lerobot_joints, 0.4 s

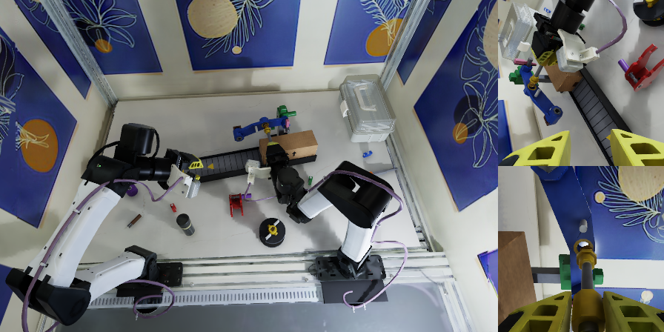R joints 45 100 26 75 35 -91, 356 -88 169, 98 18 0, 0 2 100, 20. L joints -22 59 65 -56 33 97, 209 124 279, 30 -71 -64, -63 35 -69, 25. Camera -196 -23 941, 53 1 -85, -3 -100 -3
{"right_j1.pos": 45.3, "right_j2.pos": 99.7, "right_j3.pos": 26.0, "right_j4.pos": 74.6, "right_j5.pos": 34.5, "right_j6.pos": -91.1, "right_grip.pos": 21, "left_j1.pos": -21.8, "left_j2.pos": 58.7, "left_j3.pos": 65.2, "left_j4.pos": -55.7, "left_j5.pos": 33.0, "left_j6.pos": 96.9, "left_grip.pos": 27}

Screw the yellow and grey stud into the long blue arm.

{"right_j1.pos": 45.0, "right_j2.pos": 100.4, "right_j3.pos": 26.4, "right_j4.pos": 74.6, "right_j5.pos": 33.8, "right_j6.pos": -91.5, "right_grip.pos": 9, "left_j1.pos": -21.8, "left_j2.pos": 58.7, "left_j3.pos": 65.2, "left_j4.pos": -55.7, "left_j5.pos": 33.0, "left_j6.pos": 96.9, "left_grip.pos": 26}
